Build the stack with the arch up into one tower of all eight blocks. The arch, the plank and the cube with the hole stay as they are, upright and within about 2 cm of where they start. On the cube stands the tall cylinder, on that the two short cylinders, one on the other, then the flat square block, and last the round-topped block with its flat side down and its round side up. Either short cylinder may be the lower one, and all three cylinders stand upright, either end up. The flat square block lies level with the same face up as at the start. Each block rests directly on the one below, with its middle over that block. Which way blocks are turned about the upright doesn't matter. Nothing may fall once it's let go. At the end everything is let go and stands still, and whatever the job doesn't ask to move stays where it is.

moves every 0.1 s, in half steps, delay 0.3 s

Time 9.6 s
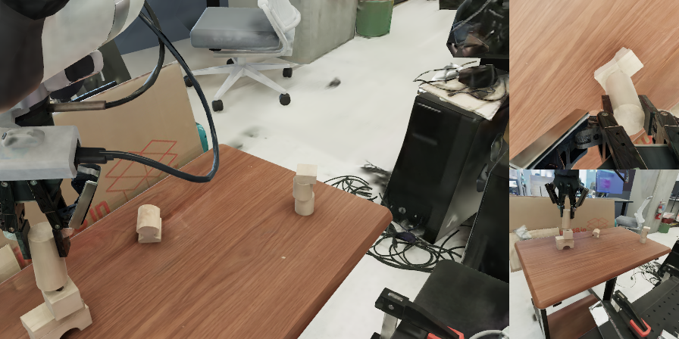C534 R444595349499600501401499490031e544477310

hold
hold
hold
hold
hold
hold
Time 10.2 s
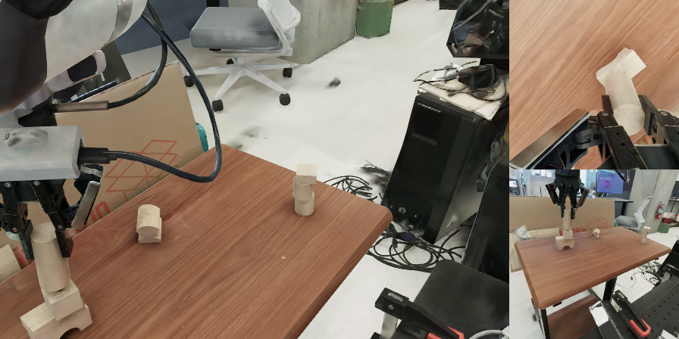C534 R445596349499600501401499490031e545477311

R500506496
R500512496498500498490
R500512496
R498512496
R498510498
R496510498
R494508500
R494508500
R494508500
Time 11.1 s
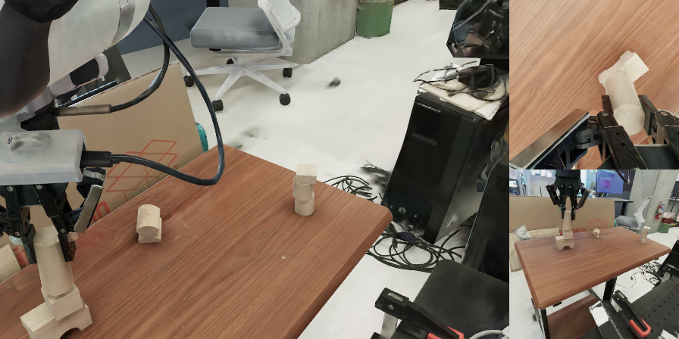C534 R445596348500600500401500490031e545477310

R494508500
R494508500500500500533
R494510500500500500533
R494480500500500500532
R494448500500500500524
R496410502496502502514
R504378504494506504505
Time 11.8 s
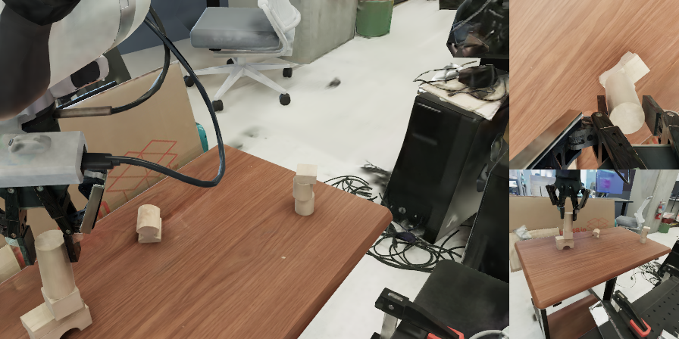C534 R446597348500600500401500490044e545476310

R521376513489510509500
R536386522485514513500
R556416534481518515500
R573442543477522518500
R596474554473524518500
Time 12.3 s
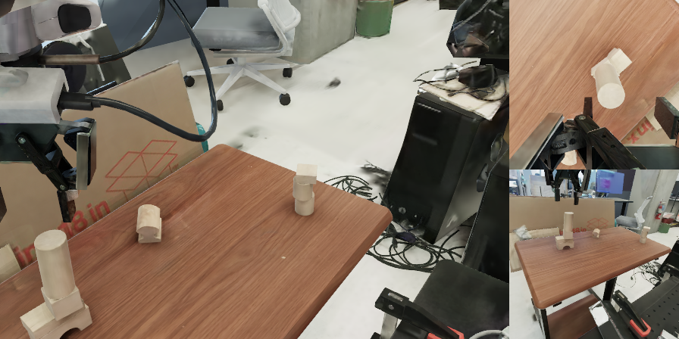C534 R444582349496600496400496496063e549473309

R611494565471526520500
R628512579469530522500
R639520593469532522500
R645526600467532522500
R647526602465532520500
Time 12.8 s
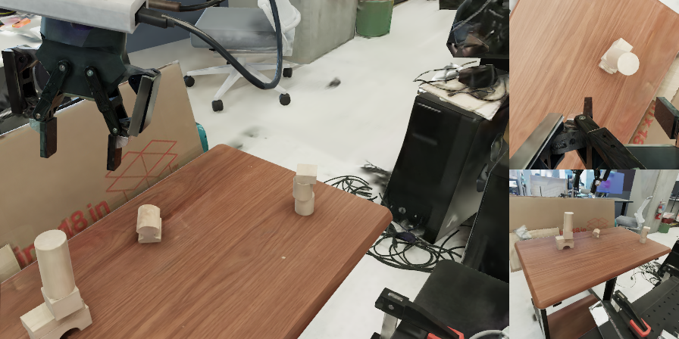C534 R456575359482596480402485516063e560468310

R645524596461530521500
R639522597457530519500
R633526599457528517500
R627530603455526517500
R620532608455522515500
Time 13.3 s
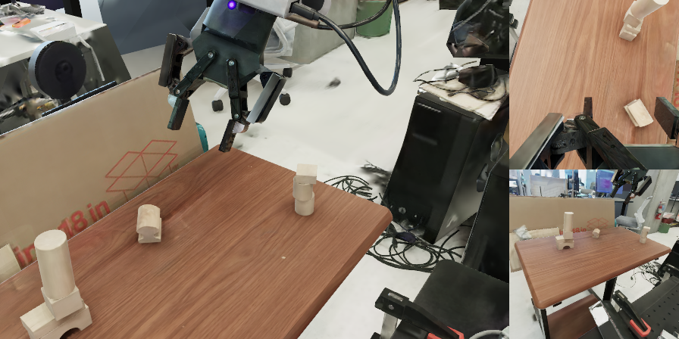C534 R484580379463586464412480543063e569467317

R616536612457520515500
R601542605459516513500
R587550596461514511500
R561562576465512510500
R544572559468510508500
